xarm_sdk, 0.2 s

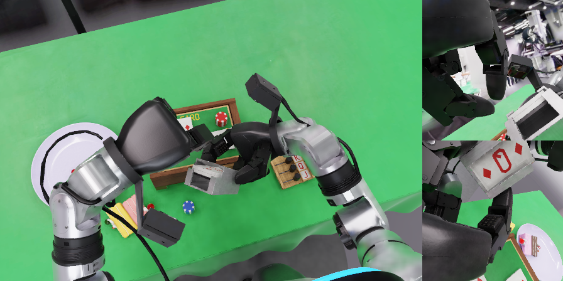R 245 -20 211, -58 79 23, 65 61 -45, 53, tips 12 48 133, 11 111 128, -32 41 64. L 285 18 259, 32 -41 -85, 3 91 -42, 7, tips 7 -78 119, 7 -92 127, -39 -44 57. Camera 72 59 771, 38 -13 -92, -34 -94 0
right.set_servo_cartesian([244.9, -19.7, 211.4, -63.6, -59.5, 13.1])
right.set_gripper_position(467)
right.move_thumb(11.9, 47.7, 133.4)
right.move_index(10.6, 111.2, 128.4)
right.move_middle(-31.8, 41.4, 64.0)
left.set_servo_cartesian([285.1, 18.3, 259.3, -153.7, 17.9, -173.4])
left.set_gripper_position(60)
left.move_thumb(7.0, -78.2, 119.4)
left.move_index(7.0, -92.2, 127.2)
left.move_middle(-39.0, -43.6, 56.8)

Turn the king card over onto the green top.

right.set_servo_cartesian([249.1, -33.1, 201.6, -84.5, -63.5, 26.0])
right.set_gripper_position(316)
right.move_index(10.6, 111.3, 128.4)
left.set_servo_cartesian([301.7, 13.3, 248.4, -152.9, 11.5, -163.7])
left.set_gripper_position(30)
left.move_thumb(7.0, -78.1, 119.4)
left.move_index(7.0, -92.3, 127.3)
